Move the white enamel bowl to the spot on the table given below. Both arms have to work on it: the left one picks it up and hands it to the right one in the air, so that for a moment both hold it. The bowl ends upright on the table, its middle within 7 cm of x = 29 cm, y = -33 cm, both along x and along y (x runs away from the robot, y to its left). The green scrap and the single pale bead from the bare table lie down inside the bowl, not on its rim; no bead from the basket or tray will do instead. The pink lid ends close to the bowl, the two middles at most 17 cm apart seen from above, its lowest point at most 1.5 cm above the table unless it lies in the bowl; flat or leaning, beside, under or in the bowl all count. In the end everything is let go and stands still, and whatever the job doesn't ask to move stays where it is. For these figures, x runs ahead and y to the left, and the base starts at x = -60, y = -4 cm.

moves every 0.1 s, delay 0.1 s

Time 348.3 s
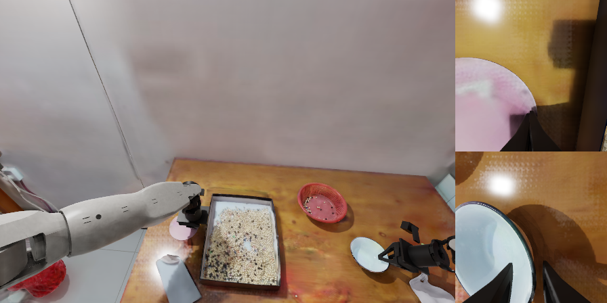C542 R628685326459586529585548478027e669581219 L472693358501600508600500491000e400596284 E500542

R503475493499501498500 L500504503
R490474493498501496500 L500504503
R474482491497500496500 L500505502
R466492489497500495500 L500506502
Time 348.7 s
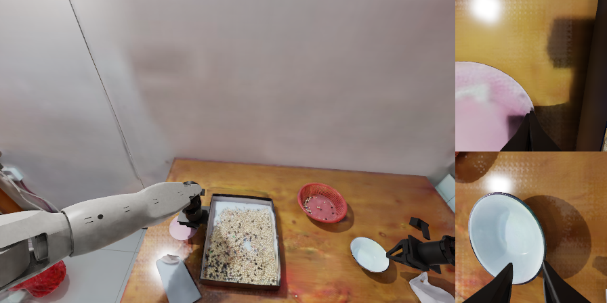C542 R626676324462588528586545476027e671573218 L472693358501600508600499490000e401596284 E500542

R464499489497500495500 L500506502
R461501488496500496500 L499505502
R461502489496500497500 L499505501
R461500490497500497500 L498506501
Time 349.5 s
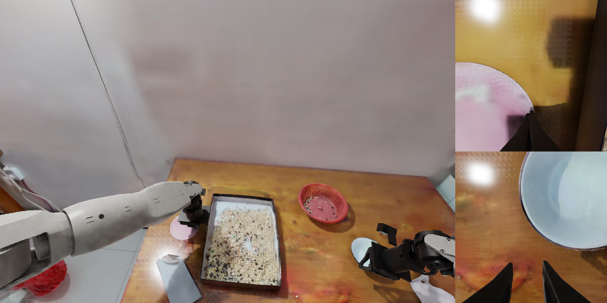C542 R599675314478596518592527471027e668584221 L473693359502600508599499490000e401596284 E500542

R460499491497500497500 L498505501
R461500491497501496500 L498505501
R461500491497501496500 L498505501
R460500490496500497500 L498506501
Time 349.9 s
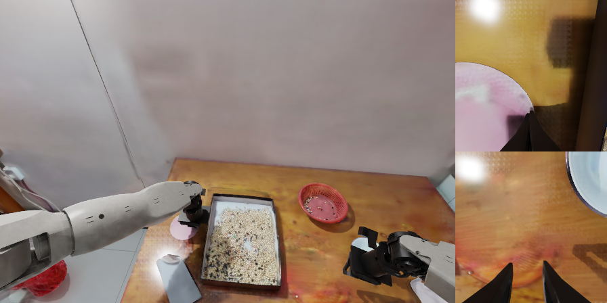C542 R588676311483598514593520469027e664592224 L473693359502600508599499490000e401596284 E500542

R462497493497500496500 L498505501
R464494497497501494500e501461570 L498505501
R459494494498501493500e495456576 L498505501
R464495492496501492500e491454572 L498506501
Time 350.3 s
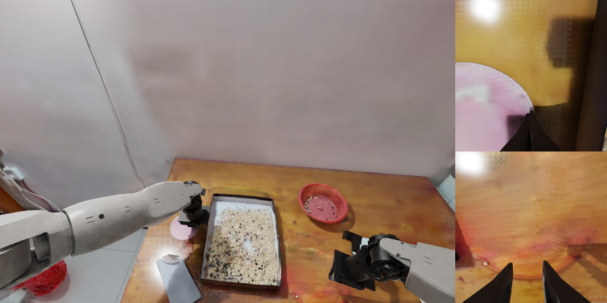C542 R578676308483598511593519469027e662593231 L473693359502600508599499490000e401596284 E500542

R455497487496501491500e483450581 L498505501e511492494
R500500500500500500500 L500500500500500500500 B500500500
R500500500 L500500500500500500500
R504502497 L507496495498501498500
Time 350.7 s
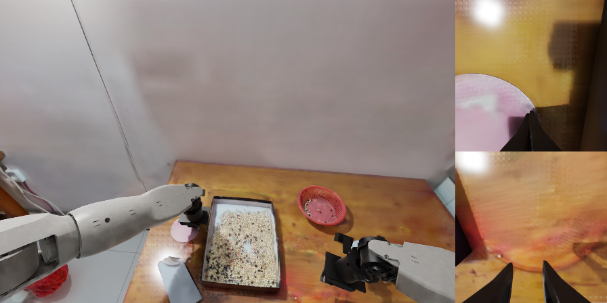C542 R575679307482598511593520470027e665593235 L475697358502600509600499490000e406599282 E500542

R502501495 L501498502
R501500498 L497498502
R501500498e501508497 L499498501e495502500
R501500498e501508497 L500498500e495502500
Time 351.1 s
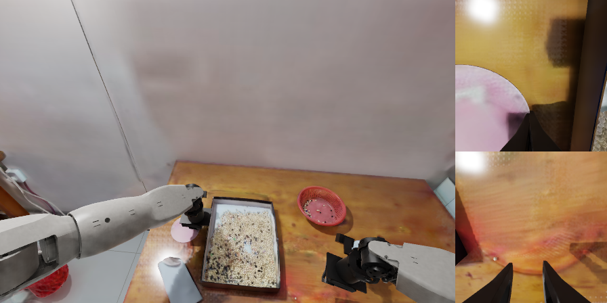C542 R576680307483598510593519469027e664593235 L476698357503600508599498490000e406599281 E500542

R500502495 Le495502501
R499502495 Le495500502
R500497502 L499498501e495500502
R501496504 L499498501e495500502
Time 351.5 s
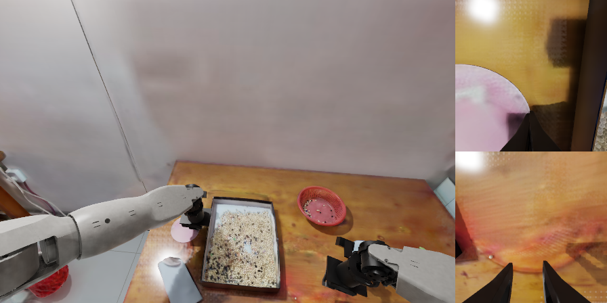C542 R577681305484598510593519469027e664594234 L476698357503600508599498490000e406600281 E500542

R500498501 L499498501e495500502
L500498501
R492500496498501497500 L488504502501499501500
R484500494497501495500 L476510503502498502500
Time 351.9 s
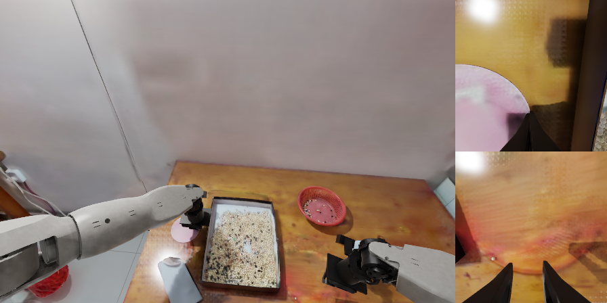C542 R577682305485598509593518469027e664594235 L476698357503600508599498490000e405600281 E500542

R477498496497501493500e494473554 L467509503502498502500
R472494500500501493500e488467562 L462506500
R477493502499502492500e485465556 L467505499500499503500
R469497497499501492500e477465562 L462505499499499504500
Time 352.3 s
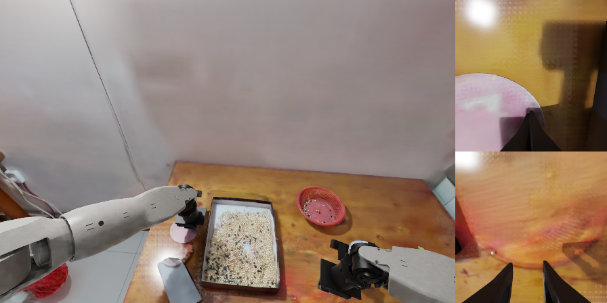C542 R572683302487599507594515469027e663591241 L471699359506599510599495491000e404599280 E500542

R475500500497501492500e476470554 L468505497499499505500
R468505499499501492500e469476557 L465505496499499506500e503484490
R474505503498501493500e471481545 L472505495499500505500e506486491
R469506502497501493500e466486541 L471506494e506484490
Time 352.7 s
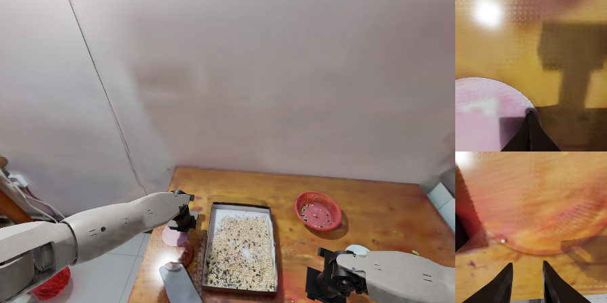C543 R563693300493600504594508468027e655594254 L460709361505599510600496492000e402603278 E500542

R469503501499500496500e464486533 L464505495499499504500e508479491
R478495500497501497500e472483518 L467505495500499506500e512479492
R488494500496501497500e478481510 L471505494499499506500e515480493
R497503500497502497500e483490503 L474505492499500505500e510486492
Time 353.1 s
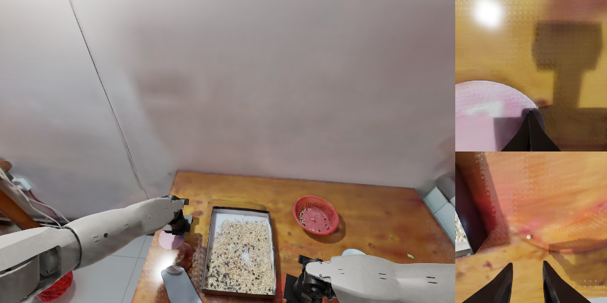C542 R553703303497600503595504468027e645600267 L455717365506599510600495492000e404606280 E500542

R499510499498501497500e485499498 L472505492499500505500e504491492
R497513498e488506495 L472506493499500503500e499495491
R497513498e490509492 L473506495e499496492
R499511498e493508489 L475506494499499504500e500497493
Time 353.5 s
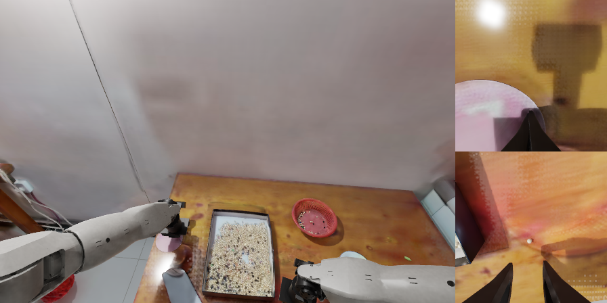C542 R553710303500600501594501467027e642603269 L452720367505599511599496491000e405606281 E500542

R501506499e495504490 L476506494499499504500e501497494
R501502499e496500492 L476506494499500504500e501497494
Re497498493 L477506494499500503500e501497494
R501499502e497498494 L475506495499500504500e501497494
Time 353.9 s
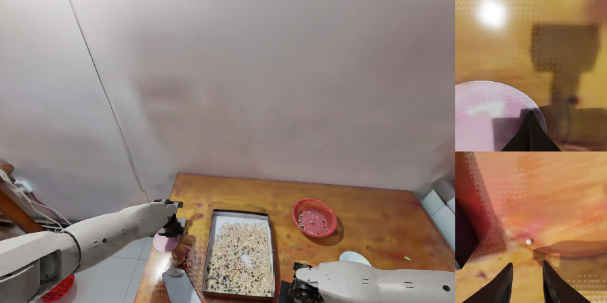C542 R552712302500600500594500466027e641605268 L449720367506599511599495491000e404606281 E500542

R501499502e497498494 L474506495499499504500e501497494
R501499502e497498494 L476506494499499505500e502497495
R501499502e497498494 L478505494499499505500e503497495
Re497498493 L480506494499500505500e503498495
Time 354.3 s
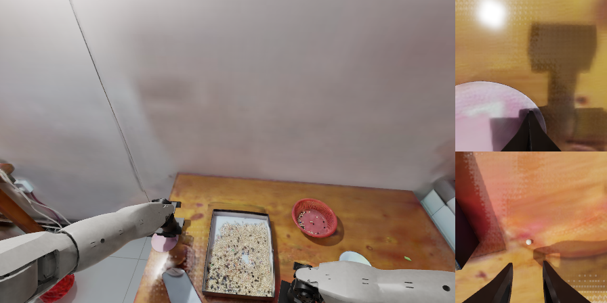C542 R552712302500600500594500466027e641605268 L448720367506599511599495491000e403605281 E500542

Re497498494 L481506494499500504500e504498495
Re497498494 L481505494499500504500e503498495
Re497498494 L481506494499499504500e504498495
Re497498494 L484505494499499504500e504498496
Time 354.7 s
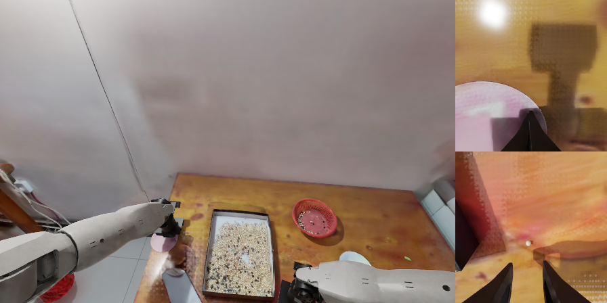C542 R553712302500600500594500466027e641605268 L446720367505599511600495491000e403605280 E500542

Re497498493 L488505495499500503500e505498496
Re497498494 L489505495499500503500e505498496
Re497498494 L489505495499500503500e505498496
Re497498493 L489505495499500503500e505498496
Re497498493 L490505495499500503500e505498496
Re497499493 L489505495499500503500e505498496
Re497499493 L489505495499500503500e505498496
Re497498493 L489505495499500503500e505498496
Re497499493 L489505495499500503500e505498496
Re497498493 L490505495499500503500e505498496
R501507501 L485503494499500503500
R501514501 L481501494499500503500
R501516501e495518484 L479500493499500503500
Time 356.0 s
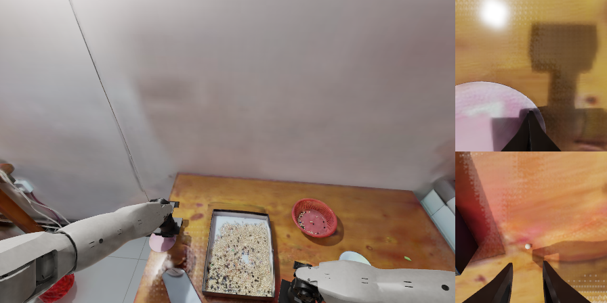C542 R553714304500600501594500466027e640606267 L445720367505599511600496492000e403605280 E500542

R499513497499500501500e496521479 L481499494
R500513492e497519480 L490500495
R502514488 L499500497
R501510490 L503500498
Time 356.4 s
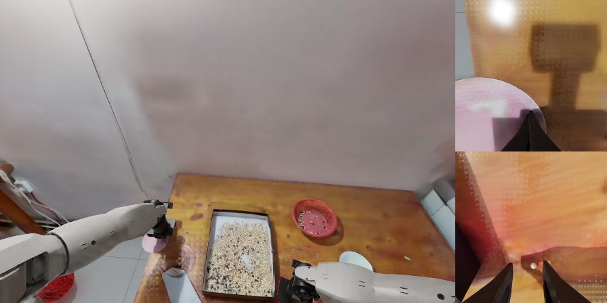C542 R553719304499600500594501465027e639611263 L438720366502599510600499493000e400604279 E500542

R499505497 L503500498
R499504501 L503500498
R499505501e497508492 L503500498
R498506502e497509491 L503500498
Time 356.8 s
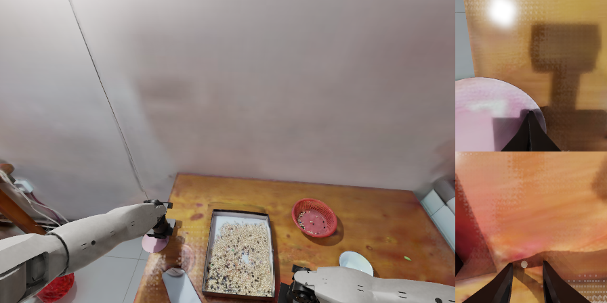C542 R553720304500600500594500466027e638613262 L438720366502599510600499493000e400604279 E500542

R499508498 L503500498
R500507494 L502500498
R500507495 L502500498
R500507495 L502500498
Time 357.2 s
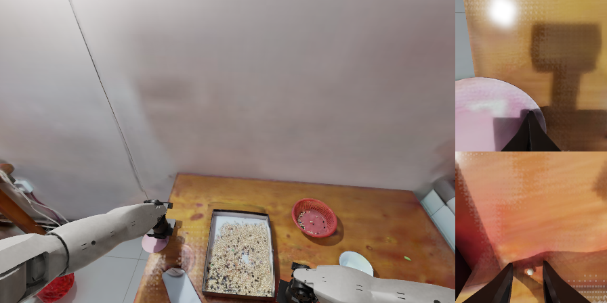C542 R553720305500600501594501466027e638614261 L438720366501599510600499492000e400604279 E500542

R500507495 L502500498
R500507495 L502500499
R500507495 L502500499
R500507495 L502499499
R500507495
R500507494
R500507495
R500507494
R500507495
R500507495
R500507495
R500502495499500500495
R500497495499500500495
R501498495500501500490
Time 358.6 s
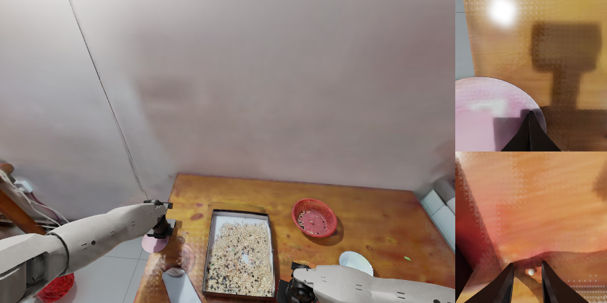C542 R552720305499600501594501466024e638614261 L438720365501599510600499492000e400604279 E500542

R502499496500501500490
R502500496499500500491
R503500496499500500494
R502500497499500500495
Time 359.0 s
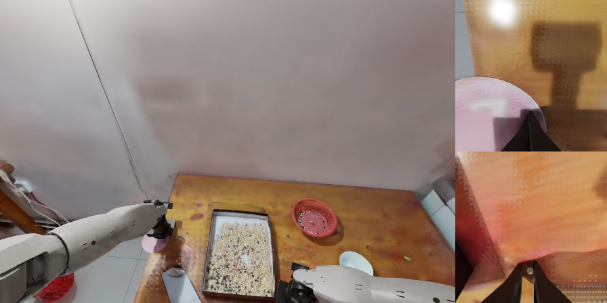C542 R552720305499600501594501466008e638613262 L438720365501599510600499492000e400604279 E500542

R502500497499500500495
R502500498
R501500498
hold
R500500499500500500505
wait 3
R501482499
R501465499
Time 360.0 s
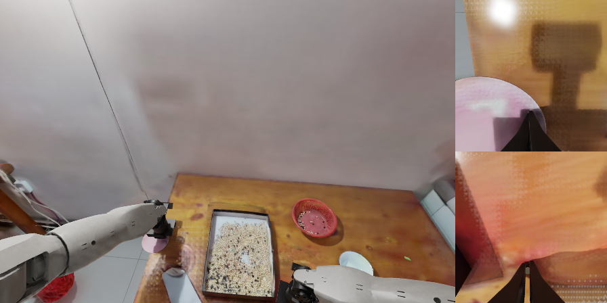C542 R553720304499600500594501466004e639612263 L438720365501599510600499492000e400604279 E500542

R510456510502497500500
R517453528506494501500e521464510
R527465532507490501500
R534482525506488500500
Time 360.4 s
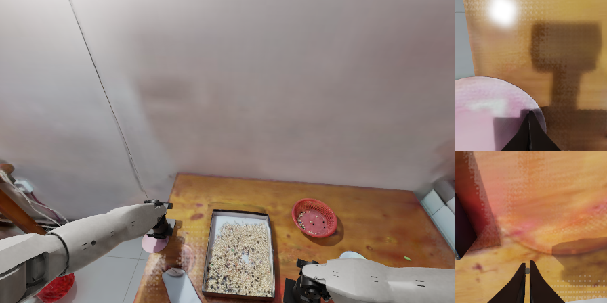C542 R556707305498600501596502473004e645602266 L438720365501599510600499492000e400604279 E500542

R537494517505487499500e519493476
R535496517505488500500e517498472
R535499517505487501500e516497473
R539503511503488500500
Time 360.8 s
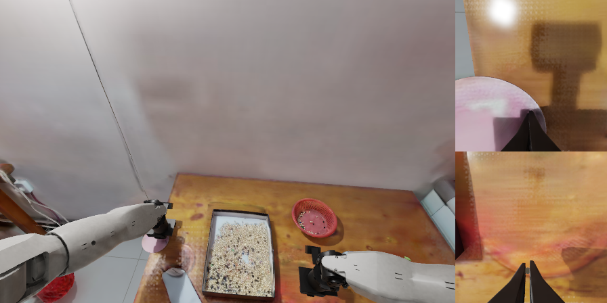C542 R568703313497600509600504491004e652597260 L438720365501599510600499492000e400604279 E500542

R539502512503488499500
R535498518504488500500
R534495523505488500500e511492485
R535495524506488500500e510494484
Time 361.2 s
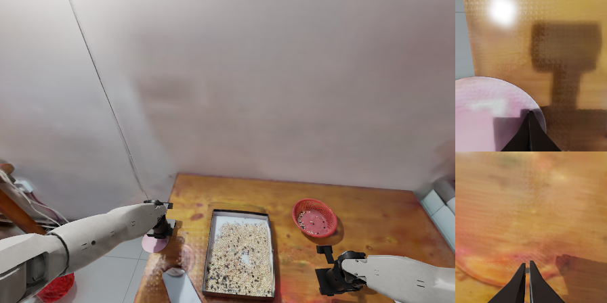C542 R584704318494599513599504512004e658592253 L438720365501599510600499492000e400604279 E500542

R536499517505488500500
R537503509503488499500
R537499515504489499500
R536495522505488500500
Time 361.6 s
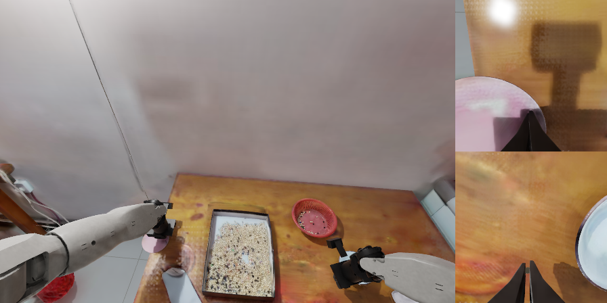C542 R595706322491598516596504528004e661590249 L438720365501599510600499492000e400604279 E500542

R535496524506488500500
R536498523505489499500e504495493
R522499514503494499500e502500494
R517507508502495500500
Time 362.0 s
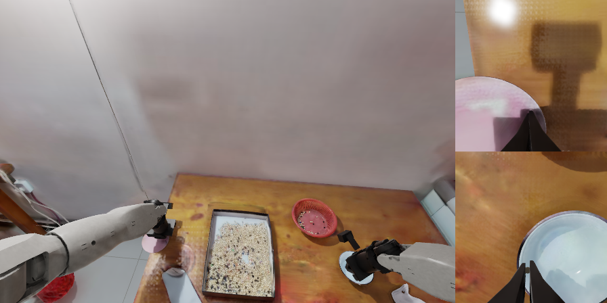C542 R608705331488597521590501543004e663586248 L438720365501599510600499492000e400604279 E500542

R513513504502493501500
R515512509502494500500
R508510511502497500500
R498509509
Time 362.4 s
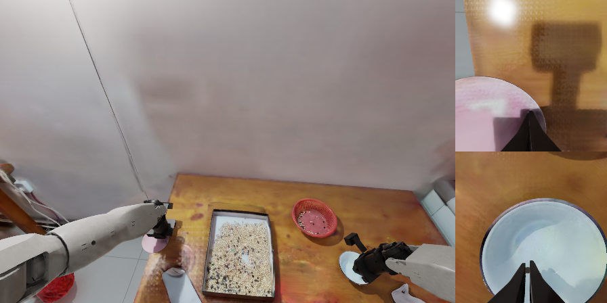C542 R615710330487597521587501549004e663587247 L438720365501599510600499492000e400604279 E500542

R493508507e494512501
R493507504e495511499
R496509500
R497510498
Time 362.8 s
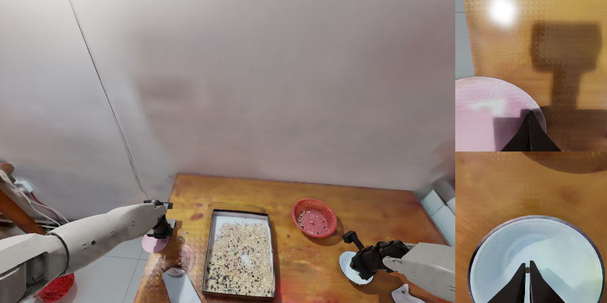C542 R614713333486597522587501550004e661590247 L438720365501599510600499492000e400604279 E500542

R497507502
R495505505
R495502505
R495501503
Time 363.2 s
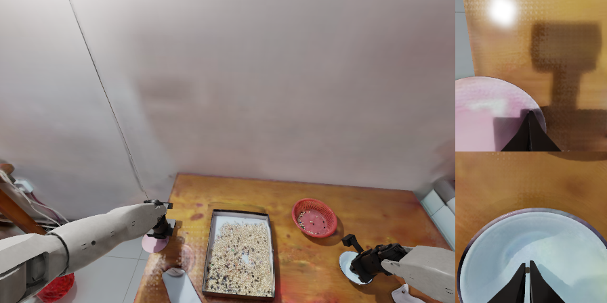C542 R615716332487597522587501550004e660592248 L438720365501599510600499492000e400604279 E500542

R496499503
R497498504
R497498504
R496498504
R497498504
R497499503
R499499502
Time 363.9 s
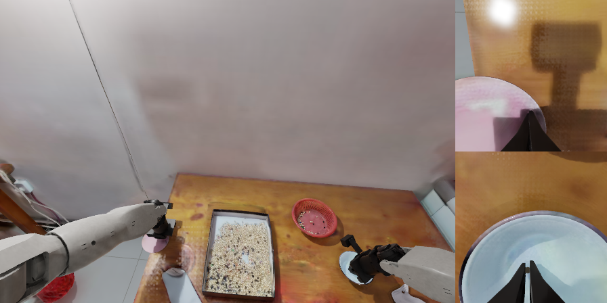C542 R614716332486597522587501550004e660592248 L438720365501599510600499492000e400604279 E500542

hold
hold
hold
R500499500500500500517 L506497500
R500499500500500500517 L511495500
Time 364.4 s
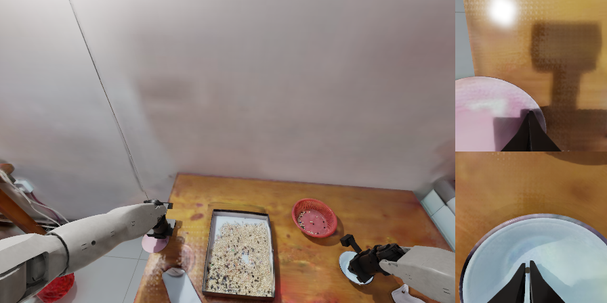C542 R614716333486597522586501550006e660592248 L438720365501600510600500492000e400604279 E500542

R500493500500500500512 L511483500
R500487500 L510472502
R505475501500499499500 L500474507505498492500
R513465502499498498500 L486481514509495487500
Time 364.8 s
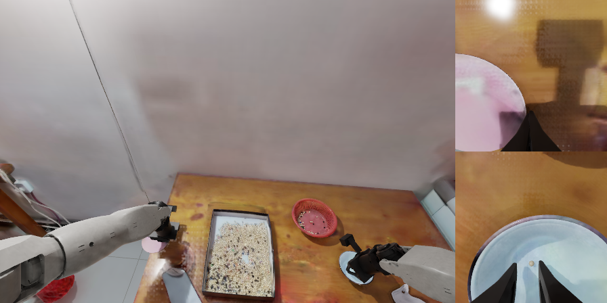C542 R613714332486597522586501551020e660591248 L443717360503600507600498490000e398603277 E500542

R514472503 L480487514508495491500
R524483506500496498500 L478492508506495492500
R532491505498491497500 L486493507507495487500
R525496502498494497500 L493493508506496489500
